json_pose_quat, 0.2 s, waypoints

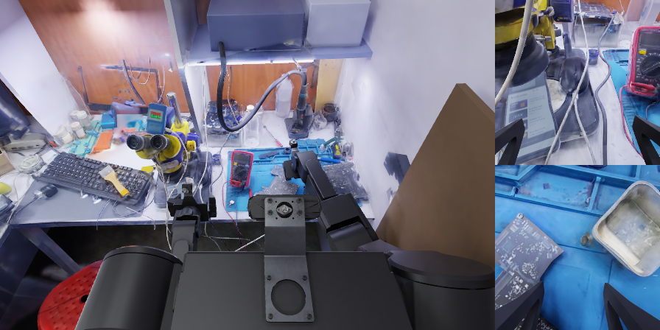R 615 -114 26, 44 9 -90, 21 -98 1, 55. L 448 232 107, 95 2 -32, 2 -100 0, 99. Camera -126 40 865, 69 2 -73, 1 -100 -2
{"right": {"position": [0.615, -0.114, 0.026], "rotation": [0.020, -0.968, -0.103, -0.228], "gripper": 0.055}, "left": {"position": [0.448, 0.232, 0.107], "rotation": [0.006, -0.813, -0.010, -0.583], "gripper": 0.099}}

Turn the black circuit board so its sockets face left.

{"right": {"position": [0.635, -0.071, 0.057], "rotation": [0.033, -0.951, -0.185, -0.247], "gripper": 0.085}}
